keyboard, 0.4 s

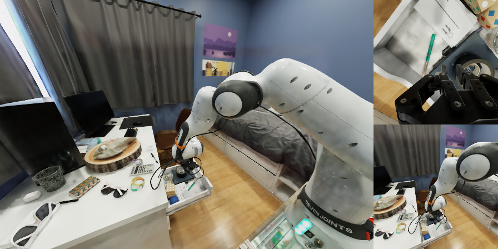R -2 642 607, -2 100 0, -92 -2 39, 24. Camera 523, -1 39 92, 100 1 0

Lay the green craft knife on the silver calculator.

> d24 f44 s5 e9 l1 x1
